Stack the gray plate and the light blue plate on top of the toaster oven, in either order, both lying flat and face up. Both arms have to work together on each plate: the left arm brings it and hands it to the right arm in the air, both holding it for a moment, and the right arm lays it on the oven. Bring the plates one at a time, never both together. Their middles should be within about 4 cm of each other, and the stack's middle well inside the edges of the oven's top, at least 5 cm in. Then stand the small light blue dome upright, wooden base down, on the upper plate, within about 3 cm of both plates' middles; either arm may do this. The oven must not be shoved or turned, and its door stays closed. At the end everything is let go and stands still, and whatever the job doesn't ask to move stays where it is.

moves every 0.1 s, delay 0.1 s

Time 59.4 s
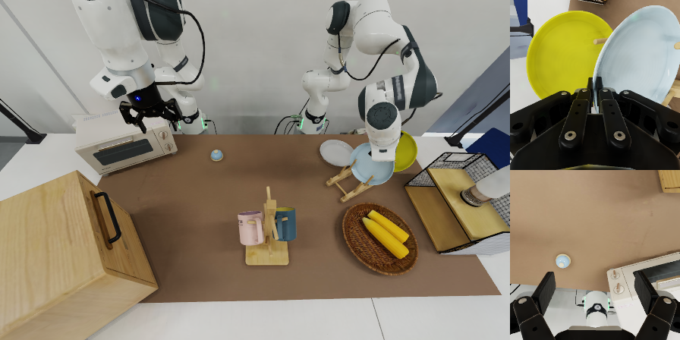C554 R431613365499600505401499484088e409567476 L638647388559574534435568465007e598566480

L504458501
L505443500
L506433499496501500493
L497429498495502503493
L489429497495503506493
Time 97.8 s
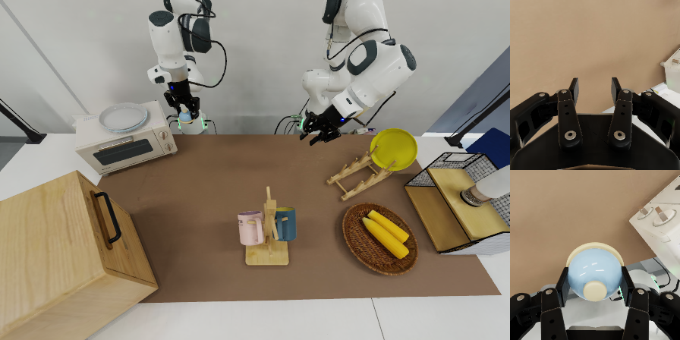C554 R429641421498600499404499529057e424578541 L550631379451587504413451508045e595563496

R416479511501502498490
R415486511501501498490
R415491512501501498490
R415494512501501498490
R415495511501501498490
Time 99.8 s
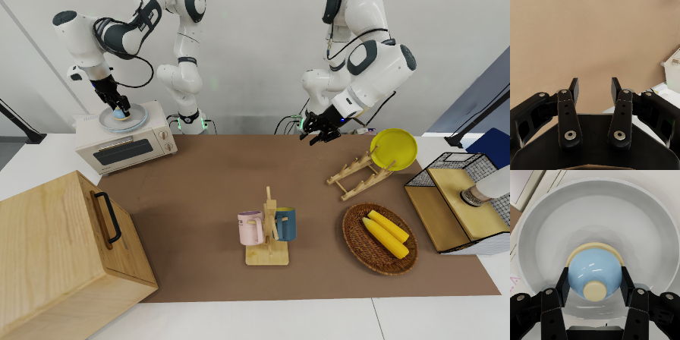C554 R361647427499600501408499540057e421572531 L550631379451587504413451508045e595563496

R500496499
R501498499
R501499499
hold
hold
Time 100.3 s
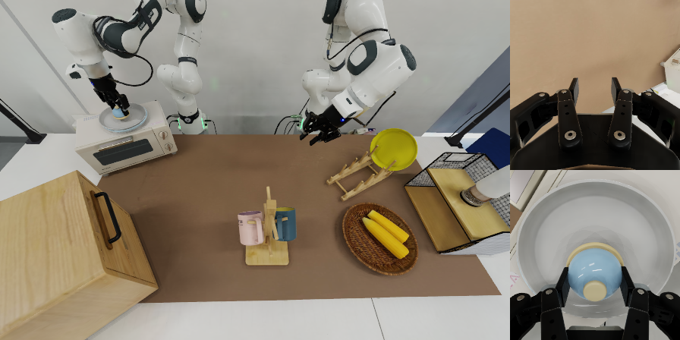C554 R360646427499600500408499539057e421572531 L550631379451587504413451508045e595563496

R502500499
R502500499
R502500499
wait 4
R501503500
R501506500
R500509500
R500512500
R500511500500500500530
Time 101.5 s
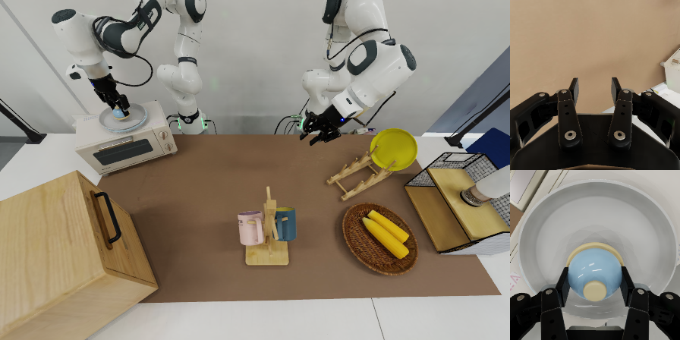C554 R360647427500600500408500539057e421572531 L550631379451587504413451508045e595563496

R500510500500500500530
R500508500499500500530
R500507499499500501524
R500494499499500501511
R500481499
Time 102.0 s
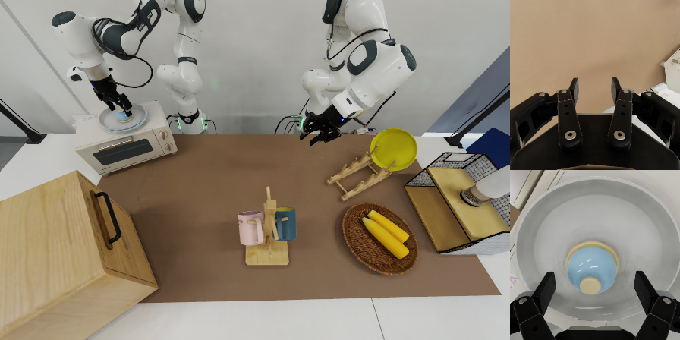C554 R361648427501600501408500539087e421572530 L550631379451587504413451508045e595563496

R500460499
R501442501
R502441502
R503446502
R504466502
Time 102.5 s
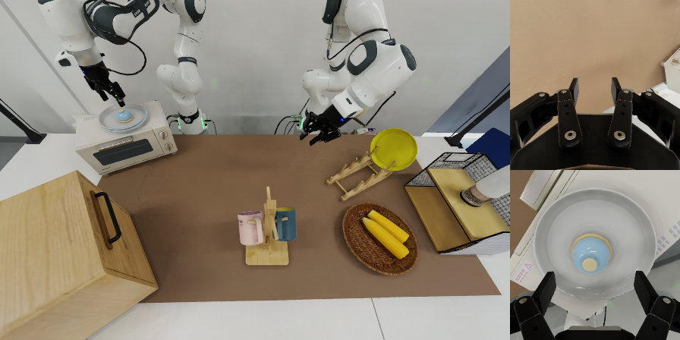C554 R360633427500600499408500540087e421572530 L550631379451587504413451508045e595563496

R504482502
R503494501
R503498501
R503499501
R502499500
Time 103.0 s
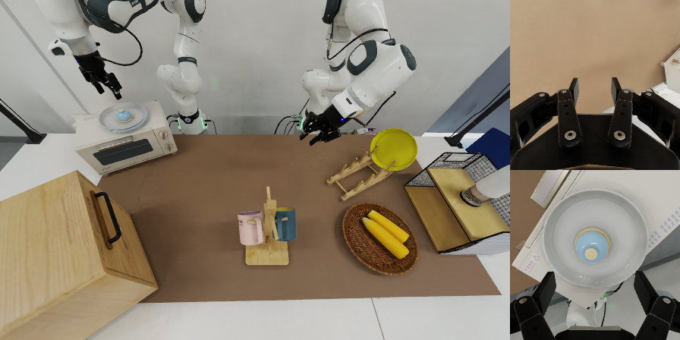C554 R360627427500600499408500540087e421572530 L550631379451587504413451508045e595563496

hold
hold
hold
hold
hold
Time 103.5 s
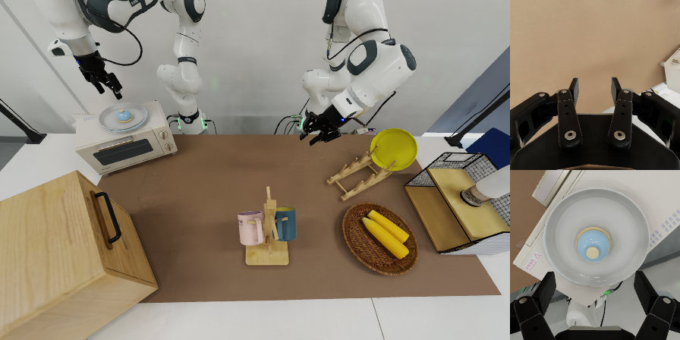C554 R361627427500600500408500539087e420572530 L550631379451587504413451508045e595563496

hold
hold
hold
hold
hold
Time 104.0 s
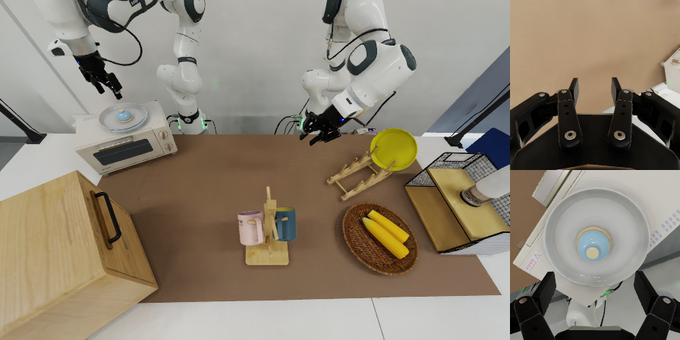C554 R361627427500600500408500539087e420572530 L550631379451587504413451508045e595563496

hold
hold
hold
hold
hold
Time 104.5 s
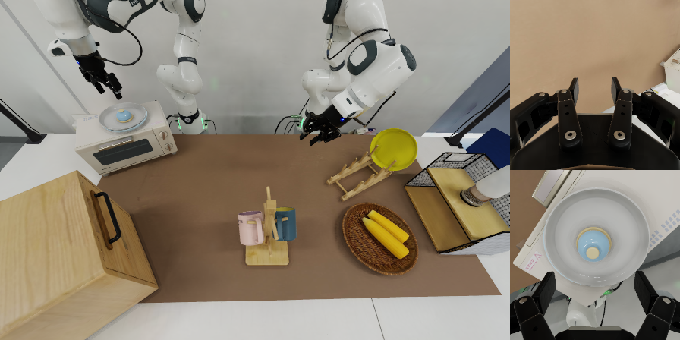C554 R361627427500600500408500539087e420572530 L550631379451587504413451508045e595563496

hold
hold
hold
hold
hold
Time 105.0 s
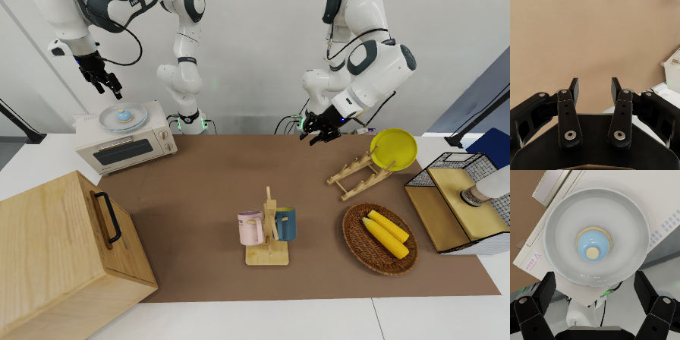C554 R361627427500600500408500539087e420572530 L550631379451587504413451508045e595563496

done
